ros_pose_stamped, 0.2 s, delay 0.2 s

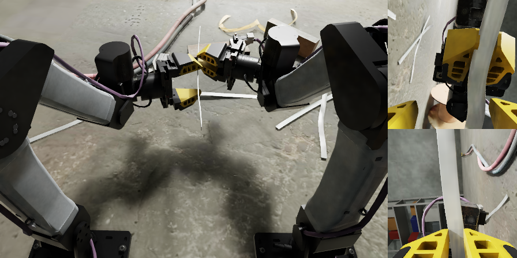R 396 -19 184, 35 94 -2, -4 -1 -100, 12. L 337 -6 170, 29 -95 -9, 21 -2 98, 64. Camera -74 -11 564, 57 2 -82, 2 -100 -1
right_pose: {position: {x: 0.3958, y: -0.0185, z: 0.1844}, orientation: {x: -0.701, y: 0.139, z: -0.111, w: 0.690}}
right_gripper: {position: 0.0124}
left_pose: {position: {x: 0.3369, y: -0.0060, z: 0.1701}, orientation: {x: 0.715, y: 0.179, z: 0.035, w: 0.675}}
left_gripper: {position: 0.0636}

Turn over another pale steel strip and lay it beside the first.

right_pose: {position: {x: 0.3956, y: -0.0182, z: 0.1827}, orientation: {x: -0.702, y: 0.140, z: -0.111, w: 0.690}}
right_gripper: {position: 0.0000}
left_pose: {position: {x: 0.3492, y: -0.0075, z: 0.1851}, orientation: {x: 0.706, y: 0.171, z: 0.071, w: 0.683}}
left_gripper: {position: 0.0210}
